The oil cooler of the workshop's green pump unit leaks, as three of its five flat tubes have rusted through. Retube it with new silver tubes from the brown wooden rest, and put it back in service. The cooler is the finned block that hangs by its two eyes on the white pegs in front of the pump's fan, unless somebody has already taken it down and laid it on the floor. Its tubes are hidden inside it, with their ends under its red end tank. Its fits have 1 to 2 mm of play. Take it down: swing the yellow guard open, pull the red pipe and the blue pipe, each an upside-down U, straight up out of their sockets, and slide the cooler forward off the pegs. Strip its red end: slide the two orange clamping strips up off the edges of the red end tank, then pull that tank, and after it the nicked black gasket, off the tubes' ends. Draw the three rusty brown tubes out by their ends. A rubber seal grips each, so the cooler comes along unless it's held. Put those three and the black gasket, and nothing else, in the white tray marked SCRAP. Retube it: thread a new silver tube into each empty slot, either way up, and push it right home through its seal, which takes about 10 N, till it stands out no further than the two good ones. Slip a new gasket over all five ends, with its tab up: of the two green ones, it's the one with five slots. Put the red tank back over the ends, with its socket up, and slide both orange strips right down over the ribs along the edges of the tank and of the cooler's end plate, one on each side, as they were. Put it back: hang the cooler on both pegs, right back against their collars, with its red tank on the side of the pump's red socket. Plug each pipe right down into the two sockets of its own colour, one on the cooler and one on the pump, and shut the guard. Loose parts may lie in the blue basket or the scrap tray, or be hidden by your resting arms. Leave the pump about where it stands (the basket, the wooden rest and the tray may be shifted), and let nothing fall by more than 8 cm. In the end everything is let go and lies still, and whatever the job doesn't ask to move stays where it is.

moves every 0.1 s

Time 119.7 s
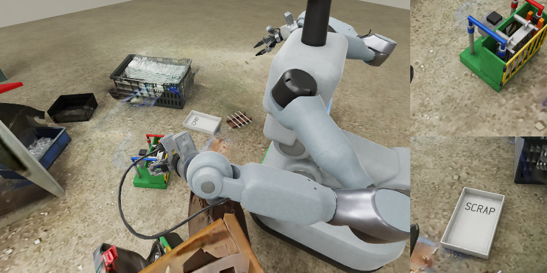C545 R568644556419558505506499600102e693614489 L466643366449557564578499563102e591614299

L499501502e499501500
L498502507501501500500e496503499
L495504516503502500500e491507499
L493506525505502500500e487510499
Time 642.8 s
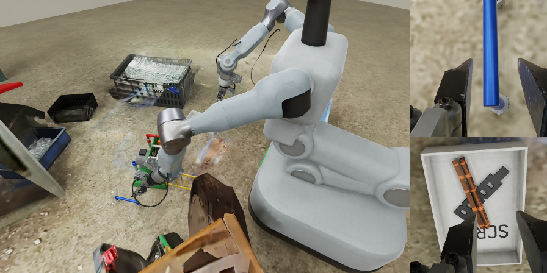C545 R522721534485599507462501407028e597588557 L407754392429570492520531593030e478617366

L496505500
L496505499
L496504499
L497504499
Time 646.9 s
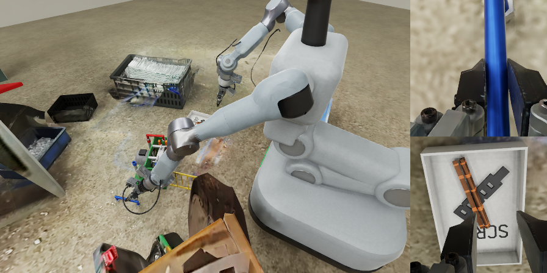C545 R522721534485599507462501407028e597588557 L395767391428568492520533592014e484633374

L500500499500500500487
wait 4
L500494499
L500488499
L499483501
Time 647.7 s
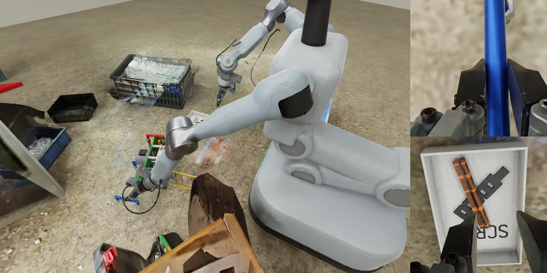C545 R522721534485599507462501407028e597588557 L395765391428569491520533592014e483631373

L500483503
L501487502
L501487503
L502485503
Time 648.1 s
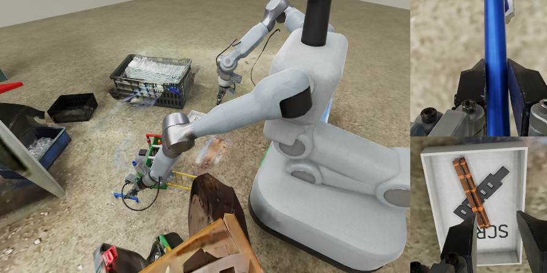C545 R522721534485599507462501407028e597588557 L396759392428569491520533592014e480625371

L502484505
L502485504500499500490
L502485504
L502484505
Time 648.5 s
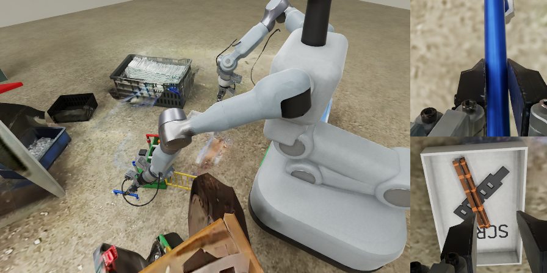C545 R522721534485599507462501407028e597588557 L396753393428569491519533592014e478619369

L503484504
L502489503
L501490503500499500490
L502487503
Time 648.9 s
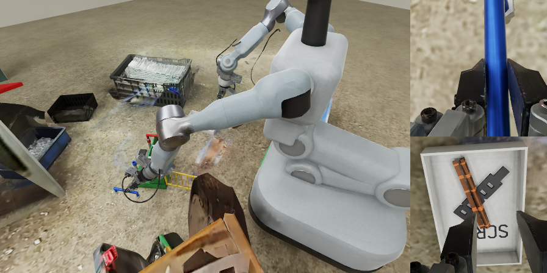C545 R522721534485599507462501407028e597588557 L397750394428569490519533592014e477616368

L502484505
L503485504500499500490
L503485504
L503485505
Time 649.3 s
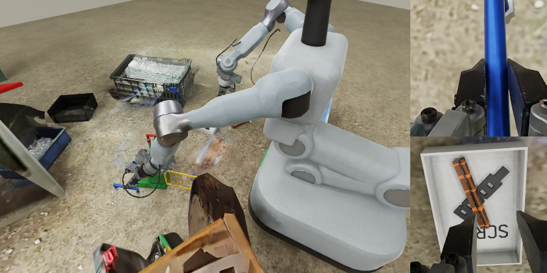C545 R522721534485599507462501407028e597588557 L399744396428569490518533593014e476611367

L503485504500499500490
L503488503
L503488504
L503487504
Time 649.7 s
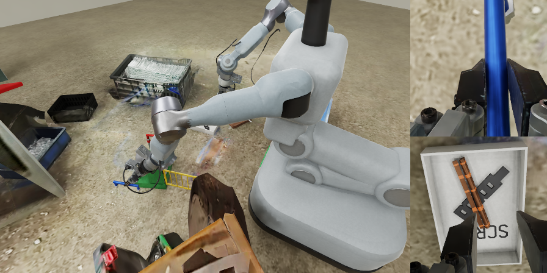C545 R522721534485599507462501407028e597588557 L400738397428569489517533593014e475606365

L503486505500499500490
L504485505
L504485505
L504485505500499500490
